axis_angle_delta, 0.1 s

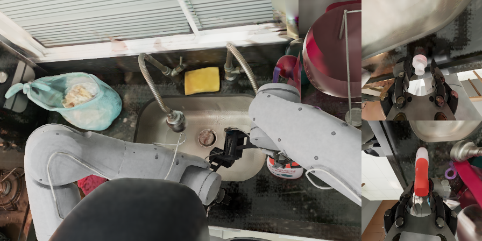R 340 -142 204, 0 0 -100, 100 -6 0, 33. L 244 48 23, -1 1 -100, -35 -94 -1, 45. Camera 146 -180 978, 31 35 -88, 12 -94 -33

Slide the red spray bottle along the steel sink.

right position: 0.1 -0.1 1.0; rotation: -0.41 -0.38 -0.83 0.6; gripper: 1.2
left position: 0.2 0.3 3.6; rotation: -0.43 -0.70 0.57 0.9; gripper: 2.0
